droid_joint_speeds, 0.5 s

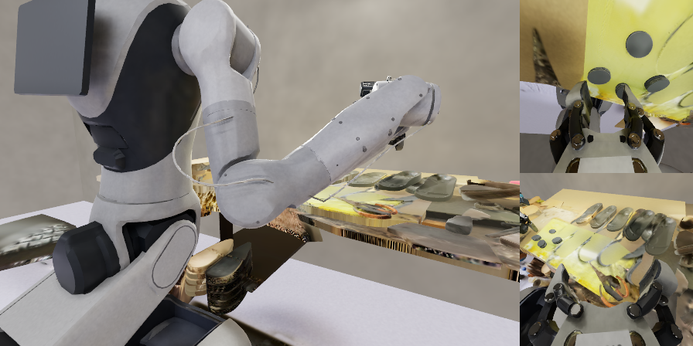R joints -106 -69 149 -117 -13 -47 76, 352 -444 193, 88 37 -30, 37 -93 -5, 126. L joints -13 -84 41 -76 -98 49 -17, 448 43 57, 3 -4 -100, 39 -92 5, 56. Camera -410 -588 235, 83 54 -17, 54 -84 -1

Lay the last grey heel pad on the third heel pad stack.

[0.00, 0.00, 0.00, 0.00, 0.00, 0.00, 0.00, 0.00, -0.02, -0.35, 0.28, 0.44, 0.60, -0.50, -0.73, 0.55]
